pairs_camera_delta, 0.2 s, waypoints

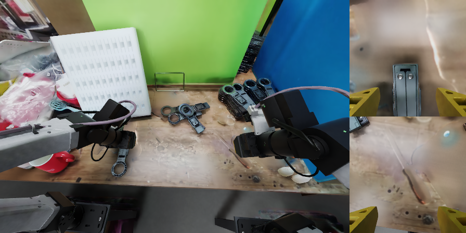R 234 86 461, -2 20 98, 99 -13 4, 57. L -206 94 587, 2 25 97, 100 6 -3, 56. Camera 587, -2 -54 -84

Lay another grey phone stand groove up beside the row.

R: position x=+0 y=+0 z=+0 rotation rx=+0.1 ry=+0.0 rz=+0.0 grip=+1 | L: position x=+75 y=-61 z=-21 rotation rx=+4.4 ry=+7.6 rz=+5.6 grip=+3
